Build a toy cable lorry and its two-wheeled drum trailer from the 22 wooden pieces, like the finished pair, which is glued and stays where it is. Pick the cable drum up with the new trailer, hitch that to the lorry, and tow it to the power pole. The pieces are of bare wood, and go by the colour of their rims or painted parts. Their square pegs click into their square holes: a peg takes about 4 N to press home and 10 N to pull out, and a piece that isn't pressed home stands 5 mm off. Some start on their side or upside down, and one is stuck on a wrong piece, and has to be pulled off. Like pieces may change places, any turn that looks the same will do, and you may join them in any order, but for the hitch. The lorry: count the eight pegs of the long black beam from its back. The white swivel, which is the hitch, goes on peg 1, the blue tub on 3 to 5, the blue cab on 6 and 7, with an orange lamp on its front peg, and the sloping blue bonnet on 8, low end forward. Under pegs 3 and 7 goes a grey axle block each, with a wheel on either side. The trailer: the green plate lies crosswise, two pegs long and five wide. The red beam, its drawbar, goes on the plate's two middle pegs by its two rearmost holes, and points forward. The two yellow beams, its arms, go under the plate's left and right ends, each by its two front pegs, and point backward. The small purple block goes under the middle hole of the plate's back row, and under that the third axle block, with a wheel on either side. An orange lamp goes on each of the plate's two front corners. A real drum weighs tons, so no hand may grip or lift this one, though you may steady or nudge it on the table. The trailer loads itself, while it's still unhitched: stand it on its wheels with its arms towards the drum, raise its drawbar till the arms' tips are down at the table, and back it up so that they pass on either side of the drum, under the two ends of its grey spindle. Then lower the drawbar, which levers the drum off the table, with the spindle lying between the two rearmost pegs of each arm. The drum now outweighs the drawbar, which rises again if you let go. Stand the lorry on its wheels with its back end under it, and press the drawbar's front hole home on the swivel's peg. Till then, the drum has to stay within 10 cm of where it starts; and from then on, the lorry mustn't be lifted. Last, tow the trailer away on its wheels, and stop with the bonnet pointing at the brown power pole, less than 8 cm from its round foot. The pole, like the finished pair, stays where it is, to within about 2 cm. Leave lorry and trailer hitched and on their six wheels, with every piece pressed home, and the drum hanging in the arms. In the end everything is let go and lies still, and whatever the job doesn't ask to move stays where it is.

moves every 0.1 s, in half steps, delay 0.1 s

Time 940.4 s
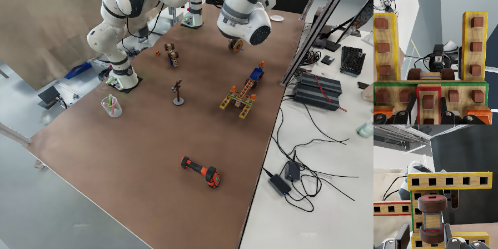C556 R559560477499491600599515502048e450557448 L557558507499515401514402485031e525528674

L496548524535496507490
L500552528535494507490
L502546530528494505490
L500548534532494504490
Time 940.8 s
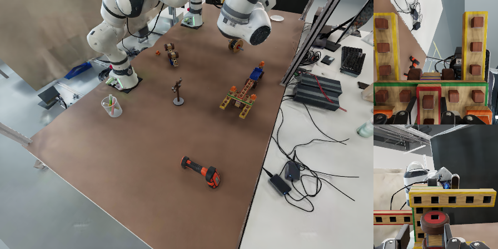C556 R559560477499491600599515502048e450557448 L557564508498531405516406469031e524528673

L500538534527494504490
L501546541536494506490
L499556548545494507490
L495566556553494508490
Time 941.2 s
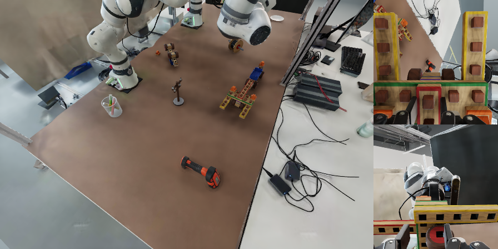C556 R559560477500491600599515502048e450557448 L558571509499547412518413454031e524528674

L497572562556492508490
L499574564556490508490
L496570561555490506490
L495566554555490506490
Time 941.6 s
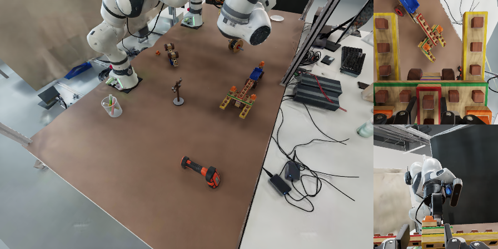C556 R559560477500491600599515502048e450557448 L558581515499567426521428434031e525528674

L496560545554490505490
L501558536555488504490
L506562529554488502490
L509566524554488499490
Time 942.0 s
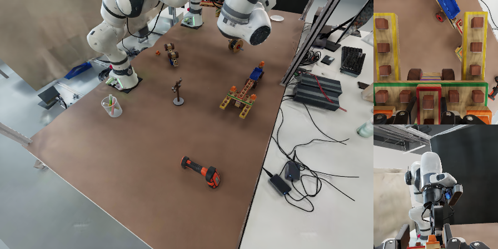C556 R559560477500491600599515502048e450557448 L557591523497585447525450417031e526529673

L511570519553488498490
L514572520554486496490
L515578524555484494490
L517584527554484489490
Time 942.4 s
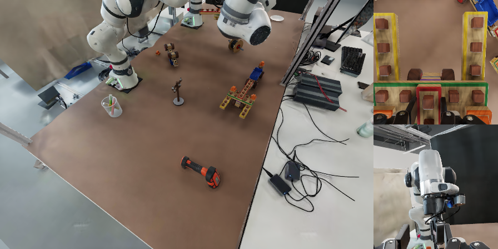C556 R559560477500491600599514502048e450557448 L556602528497596472528474408031e527533664

L517560517538486489490
L517562517533486486490
L518564524531486484490
L520570536531484482490
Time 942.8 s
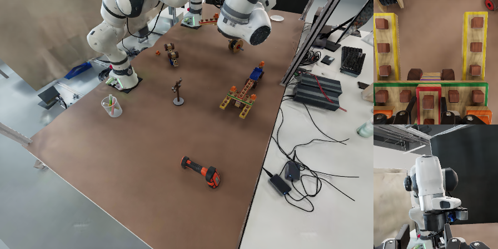C556 R559560477500491600599514502048e450557448 L557614532500600493532493405031e528540654

L518578540527484480490
L519584541522484476490
L517586546518484475490
L515562542513488478490
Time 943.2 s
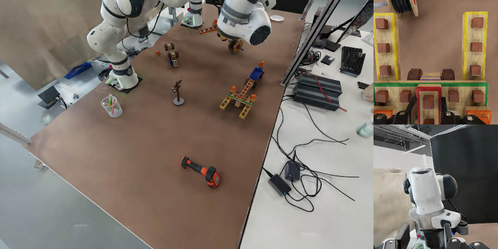C556 R559560477500491600599514502048e450557448 L557625536506600504536502407031e527543650

L515564542509488480490
L517566543506488476490
L520578549507486474490
L516564541505490478490
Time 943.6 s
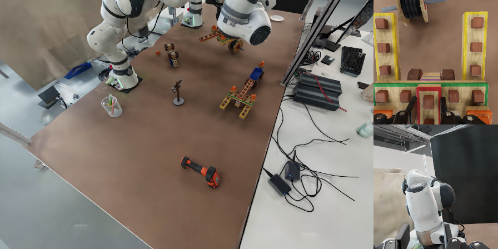C556 R559560477500491600599515502048e450557448 L558636540513599511541505409031e525544648

L515568542505490478490
L516572544504490476490
L517580548504488473490
L513564541503490479490
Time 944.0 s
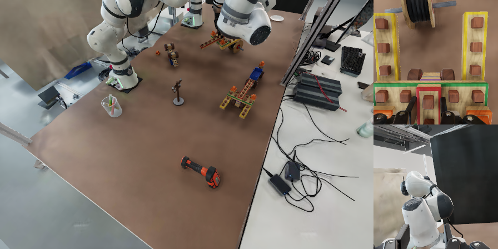C556 R559560477500492600599515502048e450557448 L559646545520597515545505411031e523545648

L512568542505492478490
L515566540504492476490
L516566538504492476490
L514550533502494480490
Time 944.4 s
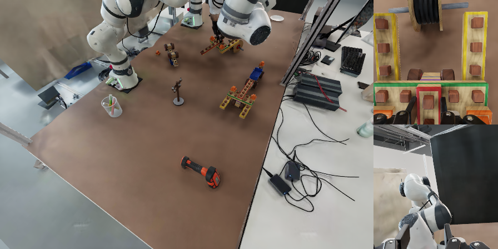C556 R559560477500492600599515502048e450557448 L559657550526595519549504413031e522546646

L513544525500496484490
L514536520497496487490
L514532517498498488490
L513530515498498488490
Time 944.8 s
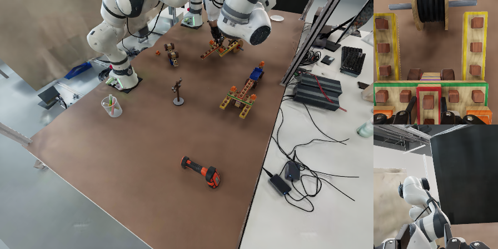C556 R559560477500492600599515502048e450557448 L559664552529593521550503414031e520548644

L513526515499498490490
L512518514498498491490
L510516512498500491490
L510514512498500491490
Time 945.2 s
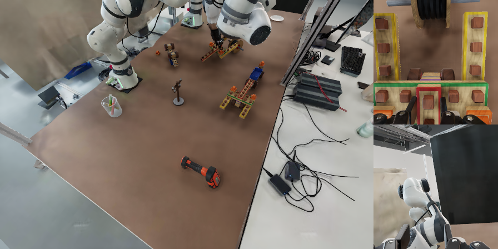C556 R559560477500492600599515502048e450557448 L559668552530593521551503414031e520549643

L510516512498500491490
L510520512498500491490
L510516512498498491490
L510510512498498491490
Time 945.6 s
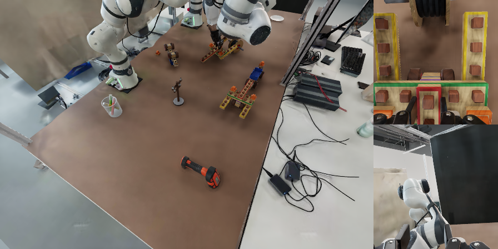C556 R559560477500492600599515502048e450557448 L559670552530593521551503414031e520550642

L510504512498498491490
L510500512498500491490
L510500512498500491490
L507500512499500493490
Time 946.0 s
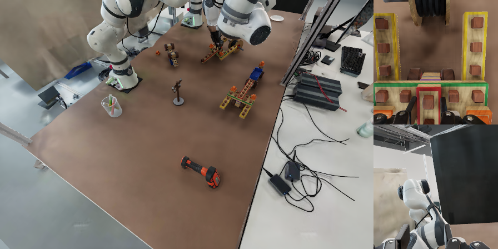C556 R559560477500492600599515502048e450557448 L560671552531593521551502414031e520551641

L502498512
L501494510
L499492506
L499492506
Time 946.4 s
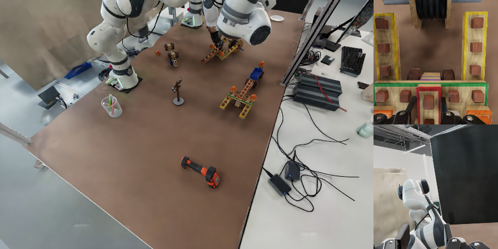C556 R559560477500492600599515502048e450557448 L561672553534592521551501414031e520550642

L500494503
hold
hold
hold
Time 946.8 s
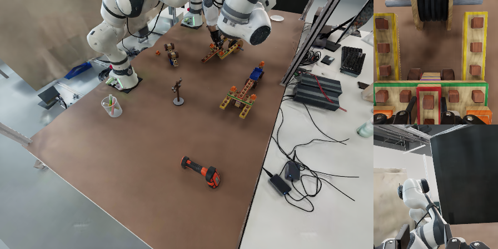C556 R559560477500492600599515502048e450557448 L561671554534592521551501414031e520549643

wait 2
L500504497
L500506497
L500508497
L500510497
L500512497
L500514497
L500514497
L502516496
L502516496
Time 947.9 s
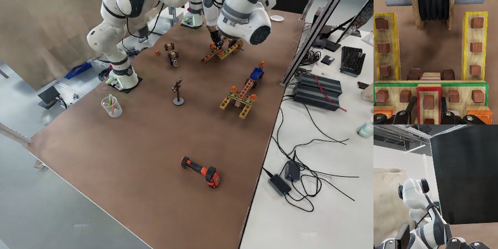C556 R559560477500492600599515502048e450557448 L561672554534592521551501414031e520549643

L501516494
L502516493
L502516493
L502516493
L502516493
L502516493
L502516493
L502516493
L502514493
L502514493
L502514493
R491512508494500499506 L502514493
R479522515489500496506 L502514493
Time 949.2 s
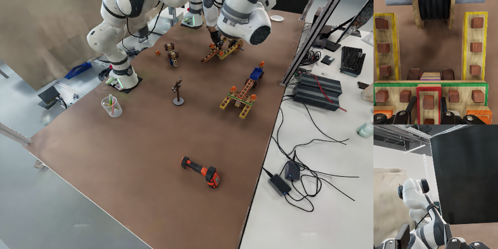C556 R559560477499492600599515502049e450556448 L561672554534592521551501414031e520549643

R462540529482500494500 L502514493
R447550542476500494500 L502514493
R449544542479502494500 L502514493
R442544546478502495500 L502514493
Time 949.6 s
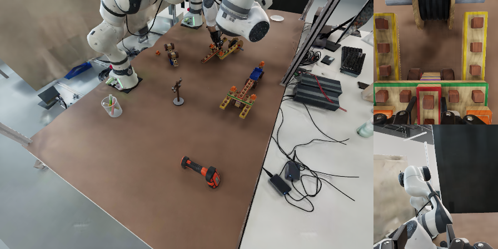C556 R555566480497502600599511502054e448553450 L561672554534592521551501414031e520549643

R435548547476504494500 L502514493
R428558547474504493500 L502514493
R439542536483504496500 L502514493
R436542538483504496500 L502514493
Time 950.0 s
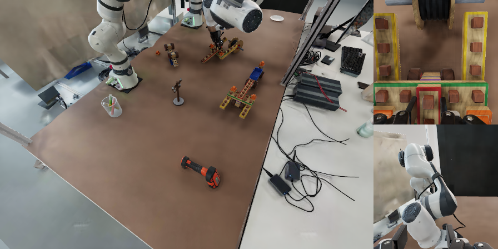C556 R549574486497516599600508502054e442545455 L560672554534592521551501414031e520549643

R431548539481504495500 L502514493
R425560544476504494500 L502514493
R437544537482504494500 L502514493
R432544541482502494500 L502514493
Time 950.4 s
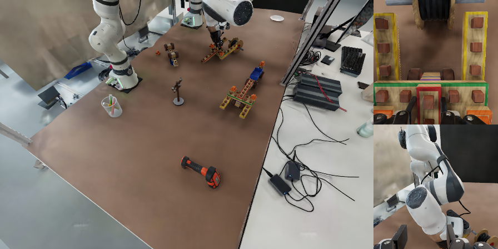C556 R541582492498529596600505501054e433537461 L560672554534592521551501414031e520549643

R430548541479502494500 L502514493
R424558543476500494500 L502514493
R436544535483502496500 L502514493
R431546539482500494500 L502514493
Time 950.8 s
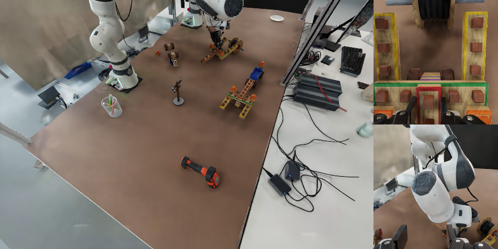C556 R534590498498541591600501502054e425532465 L560672554534592521551501414031e520549643

R430550541479500494500 L502514493
R422560547476500494500 L502514493
R434544540483500496500 L502514493
R429546543482500494500 L502510496
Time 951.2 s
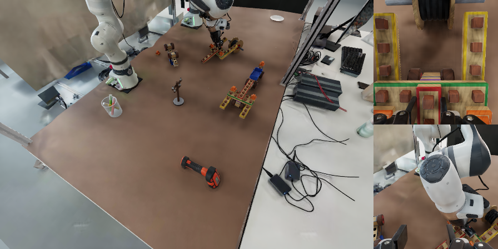C556 R528596502498550587600499503054e418528468 L560672554534592521551501414031e520549643

R428550542479500494500 L502506499
R422560544475498495500 L500502500
R433546538482500497500
R431548539482498497500
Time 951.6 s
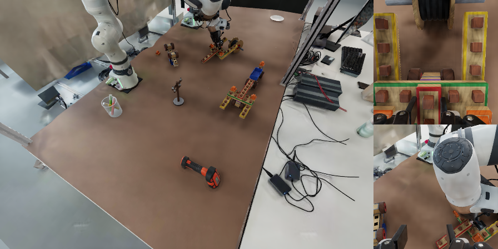C556 R521603508499560580600496505054e410525471 L560672554534592521551501414031e520549643

R428552539479500497500
R422562541476498496500
R433548535483500498500
R430548538482500500500 L501502502500500500516
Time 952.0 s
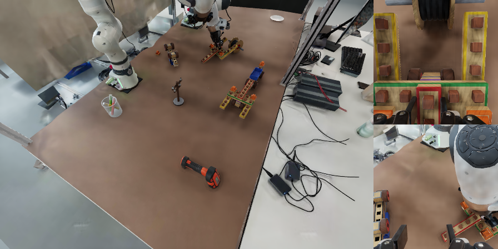C556 R514611513499569572599493509053e402524473 L560672554534592521551501414031e520549642

R429552536479502500500 L501502502500500500516
R423560539473502499500 L501502502500500500516
R433548532480504501500 L501500502500500500509
R430548535480502501500
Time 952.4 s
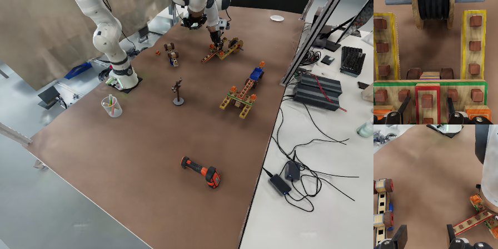C556 R507618519499577563599490513053e396523475 L560673554534592521551501414047e519550642

R429552533478502502500
R424560537473502502500
R436548530480504504500
R433550532478504502500 L497490500
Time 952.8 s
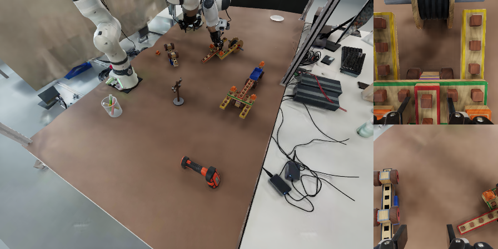C556 R499626525499585552598490518053e390523476 L561673554534592520551501414047e519550642

R431554529477504501500 L494480499
R423562533474504501500 L490472498
R435550525480504501500 L490472498
R434552527478504502500 L485458494
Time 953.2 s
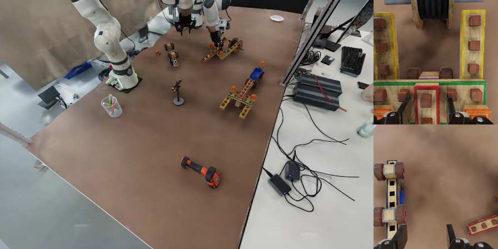C556 R492634531500591542597490522053e387523478 L560672554534592520551500414047e519549643

R432556525476504502500 L481448495
R428564529473504502500 L478438495
R438552523478504502500 L480446501
R437554524478504502500 L480448501
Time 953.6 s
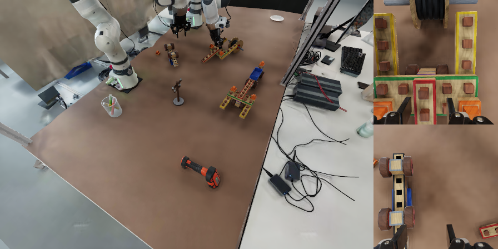C556 R484641537500595530596492526053e385523480 L559667551534592518550499414047e519548644

R437556524476504502500 L480450504506498501500
R432564528473504502500 L480450504506498501500
R443554522480506504500 L481458505506498501500
R442558525480504504500 L482462507507498502500
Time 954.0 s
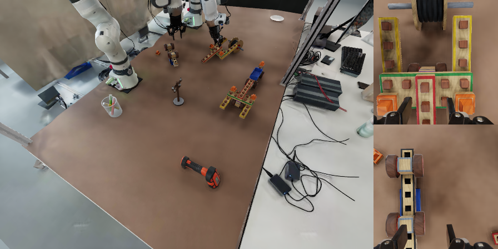C556 R478646541501598520595493529053e384523482 L557663550534592518550498414047e518547645

R447560521480506504500 L485466507507498502500
R447560521477506504500 L485468507507498502500
R456552516483506504500 L485472507505498503500
R462548511485506504500 L486476509
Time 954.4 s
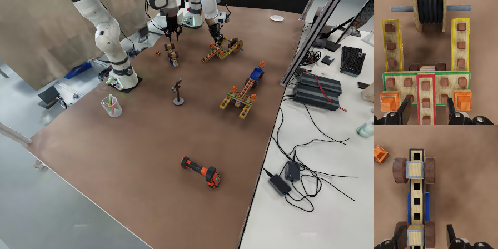C556 R471652546501600509594496533053e386523484 L557660550535592519550498414047e518547645

R470542507488508505500 L486480512
R473540505488510505500 L486482512505498503500
R475536505491510505500 L486482512505498503500
R478532502491510505500 L486484509
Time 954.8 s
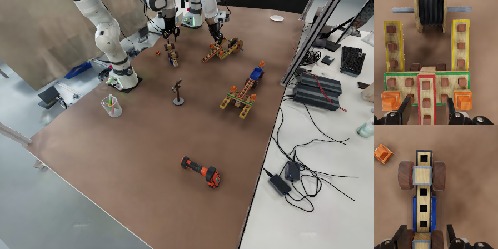C556 R467657548502600503594497534053e389524486 L557659550535592519551499414047e518546645

R484524500494510505500 L488490505
R490524498497510505500 L491496502
R493524498498510504500 L496502501
R493528495498510504500 L498504501
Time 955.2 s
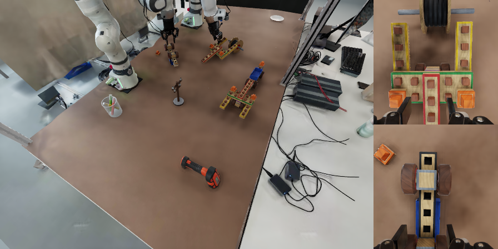C556 R465659549502600501594498535053e391524487 L555657551534592521552500414047e518546646

R492530494497510505500 L500504500
R492526494497510505500 L502504499
R494520492498512504500 L502504499
R495516491498512504500 L502504499
